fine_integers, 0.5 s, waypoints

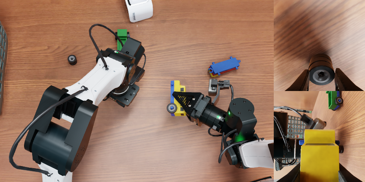R 280 -76 118, 57 79 -21, -2 -24 -97, 31. L 311 85 33, -1 1 -100, -56 -83 0, 27. Camera 24 60 916, 33 -3 -94, -4 -100 2
27982,-7620,11753,-17595,4491,-5409,3149,31134,8510,3261,-30008,9258,242,2722

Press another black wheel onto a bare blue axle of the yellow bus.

27994,-7617,11766,-17583,4493,-5406,0,31496,-105,16547,-32493,6335,-916,2390
